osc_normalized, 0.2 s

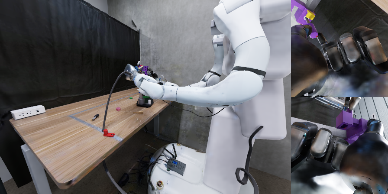R 470 87 285, 7 86 50, -100 3 10, 66, tips -31 -124 247, -30 -206 247, -5 -143 145, 21 -138 143, 37 -147 131. L 481 162 298, 24 -97 1, 97 24 4, 12, tips -39 156 227, -40 180 226, -20 155 132, 0 156 130, 15 166 116. Camera 20 779 294, 52 -82 -26, -84 -54 0

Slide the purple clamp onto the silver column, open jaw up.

[0.000, 0.000, 0.000, 0.000, 0.000, 0.000, 0.53, 0.000, 0.000, 0.000, 0.000, 0.000, 0.000, 0.000, 0.000, 0.000, 0.000, 0.000, 0.000, 0.000, 0.000, 0.000, 0.000, -0.021, -0.002, 0.000, 0.000, 0.000, 1.00, 0.000, 0.000, 0.000, 0.000, 0.000, 0.000, 0.000, 0.000, 0.000, 0.000, 0.000, 0.000, 0.000, 0.000, 0.000]
